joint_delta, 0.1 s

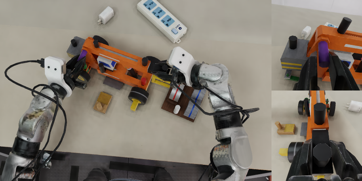R joints -69 -33 41 44 35 15 62, 393 -16 134, 21 85 -49, 97 -23 2, 23. L joints -19 47 -1 -3 -62 29 -1, 396 196 128, 93 -29 -24, -24 -95 22, 14. Camera 60 -6 935, 32 5 -95, 15 -99 0

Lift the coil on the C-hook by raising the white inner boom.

R503492499479507522493484 L500500500500500500500486
